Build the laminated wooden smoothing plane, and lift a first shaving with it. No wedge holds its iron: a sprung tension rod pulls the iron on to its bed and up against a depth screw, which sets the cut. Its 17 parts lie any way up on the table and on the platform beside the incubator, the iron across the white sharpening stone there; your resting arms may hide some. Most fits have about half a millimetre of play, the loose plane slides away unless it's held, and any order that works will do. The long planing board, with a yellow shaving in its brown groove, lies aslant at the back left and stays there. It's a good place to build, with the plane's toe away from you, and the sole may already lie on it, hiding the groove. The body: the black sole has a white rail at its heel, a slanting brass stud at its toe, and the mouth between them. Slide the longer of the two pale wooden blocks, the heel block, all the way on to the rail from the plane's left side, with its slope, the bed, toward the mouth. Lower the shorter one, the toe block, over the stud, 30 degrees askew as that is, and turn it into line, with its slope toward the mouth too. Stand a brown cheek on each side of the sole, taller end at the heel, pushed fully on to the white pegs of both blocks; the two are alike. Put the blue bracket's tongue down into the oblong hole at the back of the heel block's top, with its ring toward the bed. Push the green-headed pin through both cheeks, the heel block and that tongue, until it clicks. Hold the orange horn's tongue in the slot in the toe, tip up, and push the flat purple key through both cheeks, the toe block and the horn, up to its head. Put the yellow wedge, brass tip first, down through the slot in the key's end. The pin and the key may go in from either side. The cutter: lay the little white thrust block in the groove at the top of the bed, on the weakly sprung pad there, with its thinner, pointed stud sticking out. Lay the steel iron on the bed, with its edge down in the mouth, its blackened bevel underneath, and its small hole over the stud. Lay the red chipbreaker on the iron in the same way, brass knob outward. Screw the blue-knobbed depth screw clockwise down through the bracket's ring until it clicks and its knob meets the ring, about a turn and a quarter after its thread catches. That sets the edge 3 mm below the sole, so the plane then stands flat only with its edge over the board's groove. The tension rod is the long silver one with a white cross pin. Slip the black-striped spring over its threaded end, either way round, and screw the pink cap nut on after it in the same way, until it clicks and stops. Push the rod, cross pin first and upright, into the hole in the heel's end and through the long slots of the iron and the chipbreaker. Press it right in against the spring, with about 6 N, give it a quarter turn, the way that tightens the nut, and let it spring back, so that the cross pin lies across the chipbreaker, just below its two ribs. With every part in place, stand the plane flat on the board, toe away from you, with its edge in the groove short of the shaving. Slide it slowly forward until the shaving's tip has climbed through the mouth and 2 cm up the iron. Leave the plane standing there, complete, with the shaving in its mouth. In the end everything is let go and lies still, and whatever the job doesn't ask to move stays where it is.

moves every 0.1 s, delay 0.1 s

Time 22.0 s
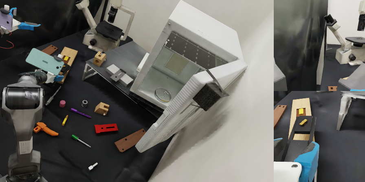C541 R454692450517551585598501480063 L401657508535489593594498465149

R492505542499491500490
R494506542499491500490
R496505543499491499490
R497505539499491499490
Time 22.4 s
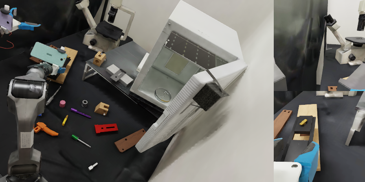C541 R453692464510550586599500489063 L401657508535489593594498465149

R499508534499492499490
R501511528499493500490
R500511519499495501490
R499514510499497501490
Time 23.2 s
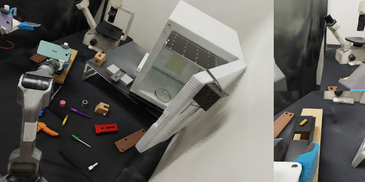C541 R453697476503549587600496499063 L401657508535489593594498465149

R501515499499501503490
R503517499
R504515498
R505514499
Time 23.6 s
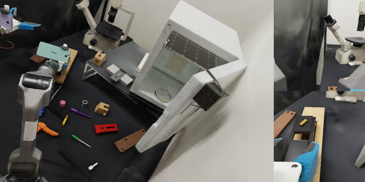C541 R451699476501549587600497500063 L401657508535489593594498465149

R506514499
R506512499
R506510499
R506508499
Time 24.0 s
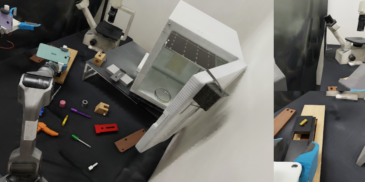C541 R451701476501549587600498500063 L401657508535489593594498465149

R506507499
R506506499
R506507499
R505506499
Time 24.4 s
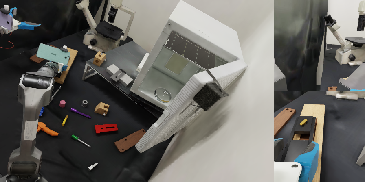C541 R452702476502549587600498499063 L401657508535489593594498465149

R504505499
R502502499
hold
hold
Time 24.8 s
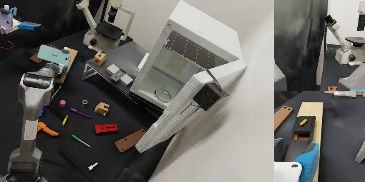C541 R453703476502550587600498498063 L401657508535489593594498465149

hold
R501501500
R501503500
R501506500
R501508500
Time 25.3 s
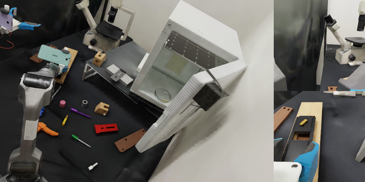C541 R453704476503550587600500497063 L401657508535489593594498465149

R501509499
R501508499
R500505500501499500514
R500502501501499500514
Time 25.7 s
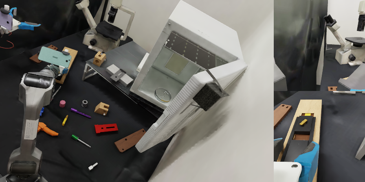C541 R454706476503550587600500497065 L401657508535489593594498465149

R500502500500499499510
R499506498
R498508497
R498508497
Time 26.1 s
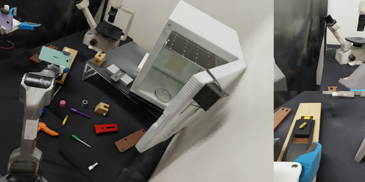C541 R454704477503548588600500497075 L401657508535489593594498465149

R497504489
R497500482
R497497476
R496492478
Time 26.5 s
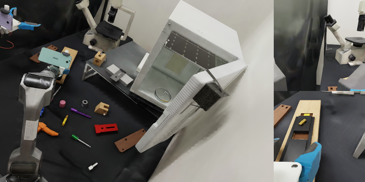C541 R455705472503550587600499497075 L401657508535489593594498465149

R496490481
R496490485
R495492488
R495493489
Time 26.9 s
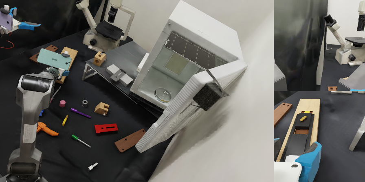C541 R455703467503550587600499497075 L401657508535489593594498465149

R495494490
R496494490
R496494491
R496495493
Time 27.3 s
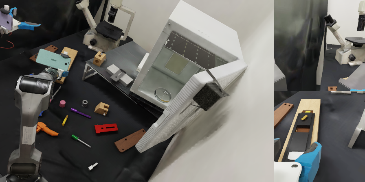C541 R455701464503550587600499497075 L401657508535489593594498465149

R495496495
R495497497
R496498498
R496498499
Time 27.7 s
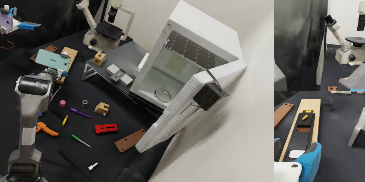C541 R455701463503550587600499497075 L401657508535489593594498465149

R496498499
R496498499
R497498499
R498499499
hold
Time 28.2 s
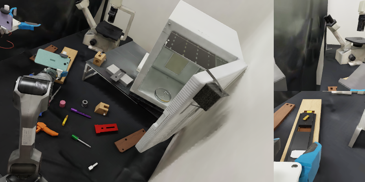C541 R454700463503550587600499497075 L401657508535489593594498465149

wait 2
R506494500501501500500
R513489500503502500500
R527477500506504500500
R541468499509506499500
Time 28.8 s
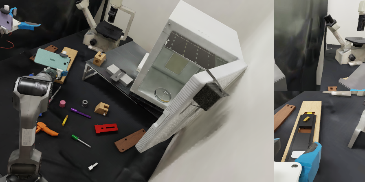C541 R456698462504548588600499497075 L401657508535489593594498465149

R551459497511508499500
R555454496512509498500
R554452492513508498500
R552452489513507498500
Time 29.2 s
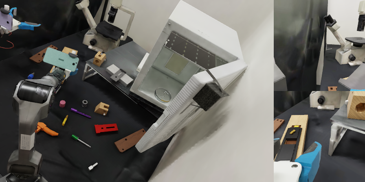C541 R472684461513536593599498487075 L401657508535489593594498465149

R551454489513507498500
R549456490512506499500
R549460495511507499500
R549464500509507499500
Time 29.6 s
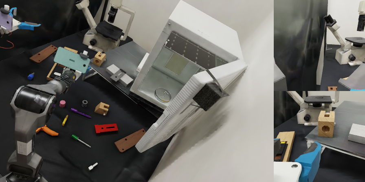C541 R488669458520523595598499479075 L401657508535489593594498465149

R539473502506505499500
R531478503505504500500
R517486503503502500500
R509492503
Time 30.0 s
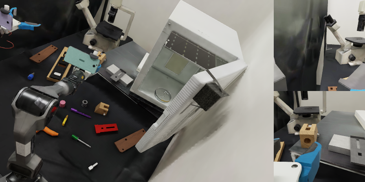C541 R499663458525517595597500474075 L401657508535489593594498465149

R505495502
R505496502
R505497502
R505497502
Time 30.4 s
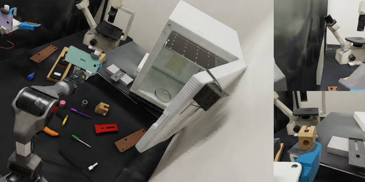C541 R499662459525517595597500474075 L401657508535489593594498465149

R504499501
R502502501
R501503500
R500503500
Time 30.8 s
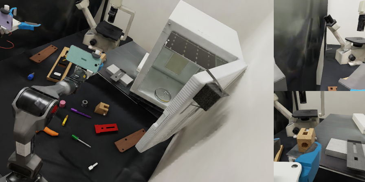C541 R500661459526516595597500474075 L401657508535489593594498465149

R500503500
R500502500
hold
hold
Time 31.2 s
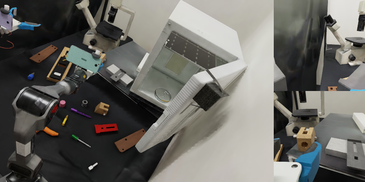C541 R500661459526517595597500474075 L401657508535489593594498465149

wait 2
R501502504
R503504509
R506507518
R508509524
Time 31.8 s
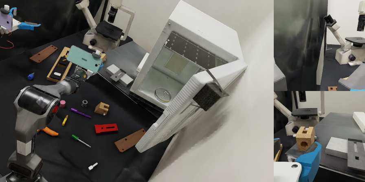C541 R501663462526517595597500474075 L401657508535489593594498465149

R508509527501501500500
R508508527
R507504523
R505502519
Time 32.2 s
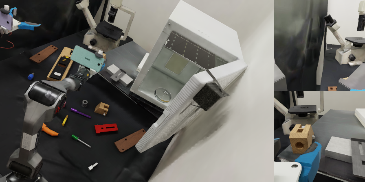C541 R503669470526519595596500473075 L401657508535489593594498465149

R503498514
R503497510
R501495506
R501494503
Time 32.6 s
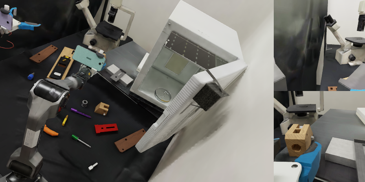C541 R504670474526519595596500473075 L401657508535489593594498465149

R500493502503500500460
R500493501503500500460
R500494501502500500467
R500495501502500500484
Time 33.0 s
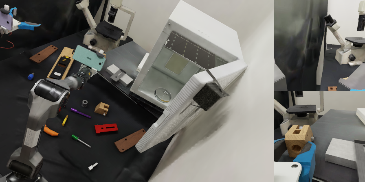C541 R504670474526518595596501473044 L401657508535489593594498465149

R500495500502500500484
R500495500502500500484
R500484500
R500474500
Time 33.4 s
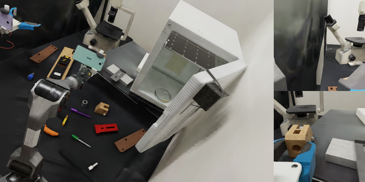C541 R504670474526518595596501473044 L401657508535489593594498465149

R500465499
R500456499
R500463499
R500474500
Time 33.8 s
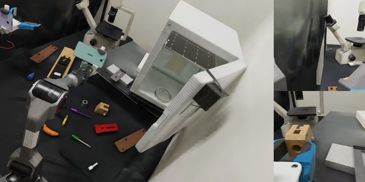C541 R504662474526518595596501473044 L401657508535489593594498465149

R500485499
R500490499
R500490499
R501489499
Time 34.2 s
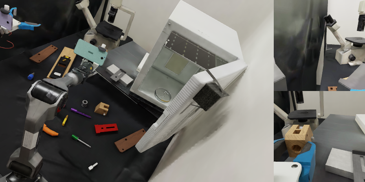C541 R504661474526518595596501473044 L401657508535489593594498465149

R501489500
R501490500
R500494500
R500498500
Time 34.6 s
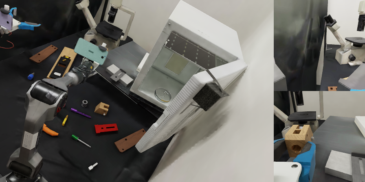C541 R505658474526517595596501473044 L401657508535489593594498465149

hold
hold
hold
R492502500
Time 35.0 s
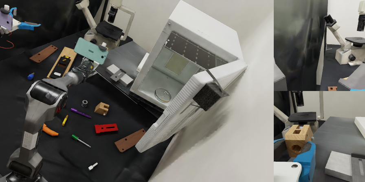C541 R505658474526517595596501473044 L401657508535489593594498465149

R484503499500498500490
R471504497500497501490
R458506496501495502490
R457506496501495502490
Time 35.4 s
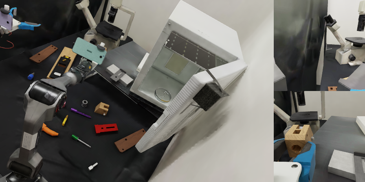C541 R499659473524517596597502475044 L401657508535489593594498465149

R457507494501495501490
R458507492501495501490
R458507490501495502490
R456510489500495502490
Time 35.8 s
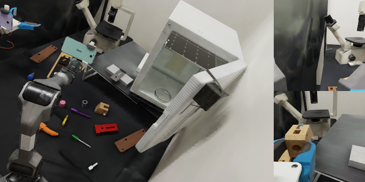C541 R485661471518517597598503481044 L401657508535489593594498465149

R456513489500495501490
R460515489500496501490
R462520490500496500490
R463524491500497500490
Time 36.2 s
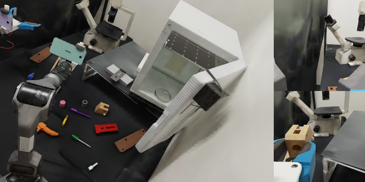C541 R472665468512517598599505486044 L401657508535489593594498465149

R465524492500497500490
R466529492499497500490
R467534490498497499490
R468536489498497499490
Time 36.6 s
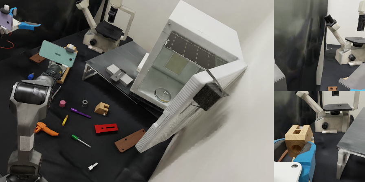C541 R460671465509517598599506490044 L401657508535489593594498465149

R468537487498497498490
R469537485498497497490
R471535484499498497490
R475535484499498496490
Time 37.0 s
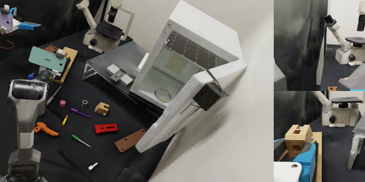C541 R450681461505518598600504494044 L401657508535489593594498465149

R480533485499498496490
R485530487499499497490
R490523490
R494521493
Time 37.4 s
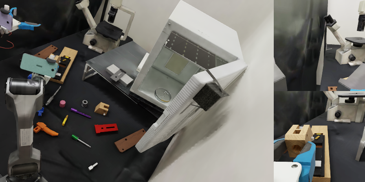C541 R444689457504518598600501496044 L401657508535489593594498465149

R497520495499500499490
R498521495
R498520495
R497519495
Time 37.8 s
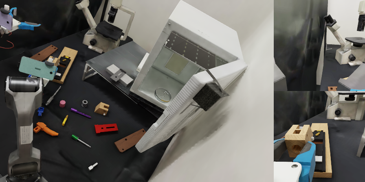C541 R445692457505517598600501495044 L401657508535489593594498465149

R496516495
R495515495
R495516495
R495516495
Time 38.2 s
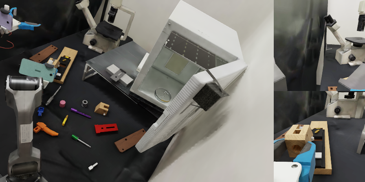C541 R444695457505517598600501495044 L401657508535489593594498465149

R496514495
R496511495
R496509495
R496509496
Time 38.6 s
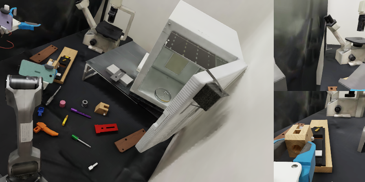C541 R444696457505517598600501495044 L401657508535489593594498465149

R496509496
R497508496
R498505497
R499502499
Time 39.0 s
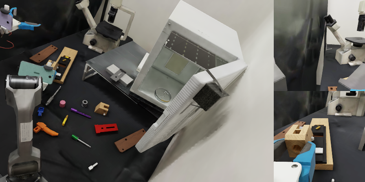C541 R444698456504518598600500496044 L401657508535489593594498465149

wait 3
R500501500
R500503500
R499505500
R499505499500499500490
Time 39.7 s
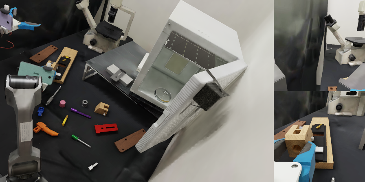C541 R443699456504518598600500496044 L401657508535489593594498465149

R500503499
R502501500
R504501500
R509502500
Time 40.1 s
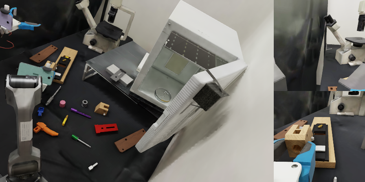C541 R442699455502518598600500498044 L401657508535489593594498465149

R512502500
R515501499
R515501499
R515502499
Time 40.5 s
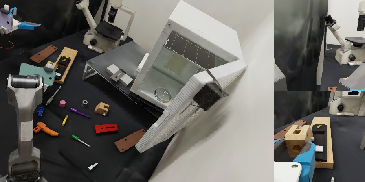C541 R444699455502517598600500498044 L401657508535489593594498465149

R512501499
R513501499
R514501499
R514502499
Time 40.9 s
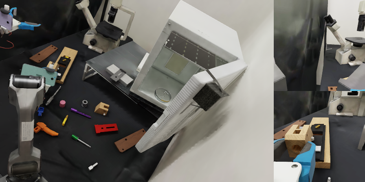C541 R446699455501517598600500499044 L401657508535489593594498465149

R513501499
R511502499
R510502499
R508501499
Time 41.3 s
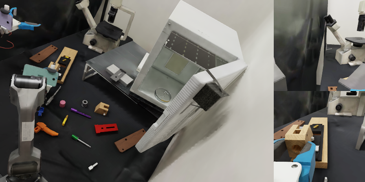C541 R447699455501517598600500499044 L401657508535489593594498465149

R508501499
R508502499
R508502499
R506501499
R504501499
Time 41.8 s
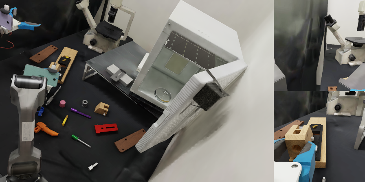C541 R449699455502517598600500498044 L401657508535489593594498465149

R502501499
hold
hold
hold
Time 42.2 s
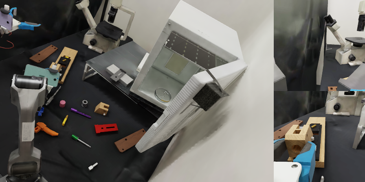C541 R449699455503518598600500497044 L401657508535489593594498465149

R500501500499500500515
R500501500499500499515
R500501500499500499511
R500504500
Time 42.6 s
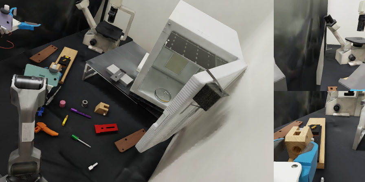C541 R449698455503517598600500497057 L401657508535489593594498465149

R499505500
R499504500
R500502502498500500500
R500502504497500500500
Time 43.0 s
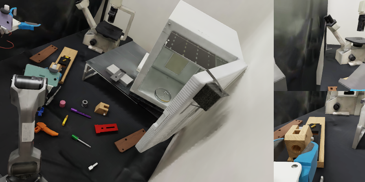C541 R449700455503519598600500497057 L401657508535489593594498465149

R501501508494500500511
R503499511491500501511
R505499513488500501515
R505501513487500500510
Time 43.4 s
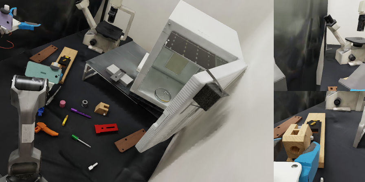C541 R450700458503528596600500497072 L401657508535489593594498465149

R504502508490500500505
R502504506492499500507
R502505506492499500507
R501503505494499500500
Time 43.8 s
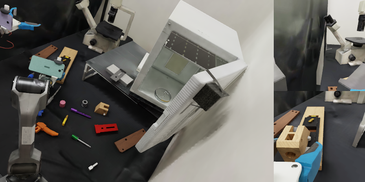C541 R451702460502538592600500497083 L401657508535489593594498465149

R500503504497500500500
R500505502498500500500
R500504502
R499506502
